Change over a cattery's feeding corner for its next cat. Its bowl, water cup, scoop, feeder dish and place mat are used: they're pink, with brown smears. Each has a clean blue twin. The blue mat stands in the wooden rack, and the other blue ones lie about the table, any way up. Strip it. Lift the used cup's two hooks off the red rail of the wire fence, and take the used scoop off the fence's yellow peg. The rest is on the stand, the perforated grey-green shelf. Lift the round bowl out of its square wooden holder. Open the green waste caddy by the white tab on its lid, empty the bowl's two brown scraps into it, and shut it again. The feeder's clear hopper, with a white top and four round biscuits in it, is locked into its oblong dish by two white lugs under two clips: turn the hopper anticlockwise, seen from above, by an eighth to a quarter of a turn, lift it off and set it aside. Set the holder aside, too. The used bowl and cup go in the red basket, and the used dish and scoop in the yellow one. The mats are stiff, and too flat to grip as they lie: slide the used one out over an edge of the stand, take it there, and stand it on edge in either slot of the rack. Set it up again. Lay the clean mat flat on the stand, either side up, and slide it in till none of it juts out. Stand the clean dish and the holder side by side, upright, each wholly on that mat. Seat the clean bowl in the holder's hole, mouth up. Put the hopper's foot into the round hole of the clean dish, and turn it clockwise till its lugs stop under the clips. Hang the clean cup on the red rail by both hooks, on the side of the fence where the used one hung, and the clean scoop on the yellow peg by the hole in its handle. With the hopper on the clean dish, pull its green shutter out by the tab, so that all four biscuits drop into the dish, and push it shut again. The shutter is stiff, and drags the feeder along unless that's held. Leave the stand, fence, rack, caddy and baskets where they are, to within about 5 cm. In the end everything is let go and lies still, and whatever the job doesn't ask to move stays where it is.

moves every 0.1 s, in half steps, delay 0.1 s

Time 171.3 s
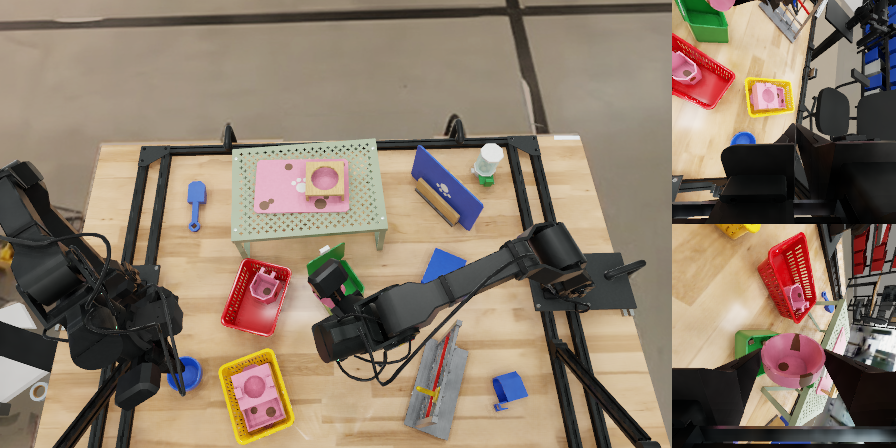C565 R501723316453571552454430555068 L444694276551580467519452414000

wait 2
R489502499493502504490
R462514492474508512490
R426524489454516520490
R396526487435520528490
R378526490422522531490
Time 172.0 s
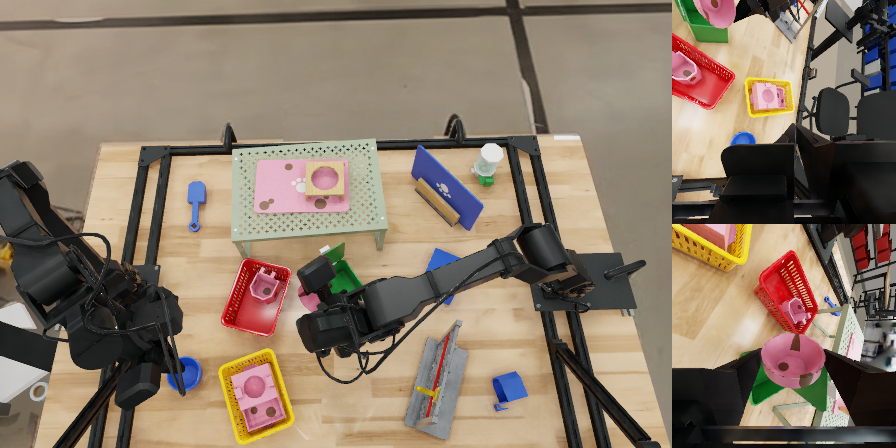C565 R491727314449576540466440572068 L444694276551580467519452414000

R373518494418522533490
R379510500422520531490
R398500507431514527490
R422498513446510520490
R454496507466504512490
